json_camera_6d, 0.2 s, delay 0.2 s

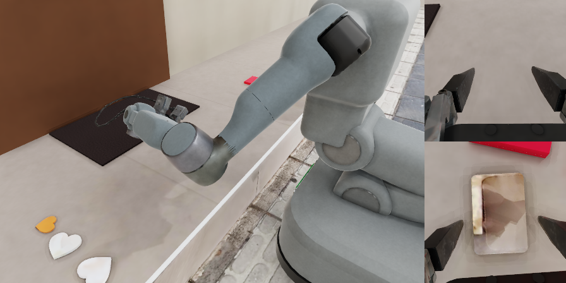R 385 -250 1530, -36 71 61, 28 -54 79, 92. L -80 -41 1128, 46 10 88, 82 32 -47, 71. Camera 686, 0 -83 -56
{"right": {"position": [0.385, -0.250, 1.530], "rotation": [-0.890, -0.455, 0.000, 0.277, -0.540, 0.795], "gripper": 0.092}, "left": {"position": [-0.080, -0.041, 1.128], "rotation": [0.328, -0.943, -0.061, 0.824, 0.318, -0.469], "gripper": 0.071}}

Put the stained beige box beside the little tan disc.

{"right": {"position": [0.379, -0.287, 1.505], "rotation": [-0.886, -0.464, -0.008, 0.275, -0.540, 0.795], "gripper": 0.093}, "left": {"position": [-0.080, -0.041, 1.128], "rotation": [0.328, -0.943, -0.060, 0.824, 0.317, -0.470], "gripper": 0.072}}
